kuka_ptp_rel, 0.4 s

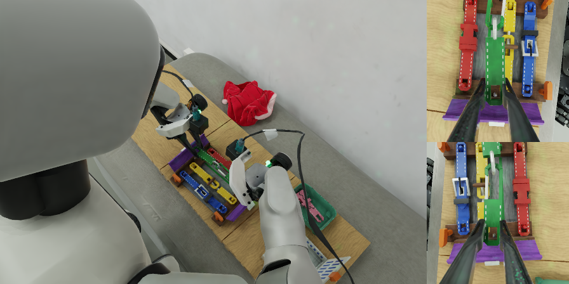R joints -47 -35 59 5 52 41 48, 279 -48 125, 3 61 -80, 100 -7 -2, 17. L joints -77 40 -109 7 -61 -28 12, 278 69 120, 3 -62 -78, -100 -7 1, 17. Camera 22 -224 755, 40 38 -84, 69 -73 0

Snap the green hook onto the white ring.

R: PTP_REL {A1 -5.64, A2 1.15, A3 9.35, A4 7.91, A5 -2.58, A6 2.73, A7 -10.98}
R: GRIP(0.0)
L: PTP_REL {A1 1.73, A2 -3.61, A3 -0.43, A4 8.06, A5 4.34, A6 -4.67, A7 -5.27}
L: GRIP(0.0)
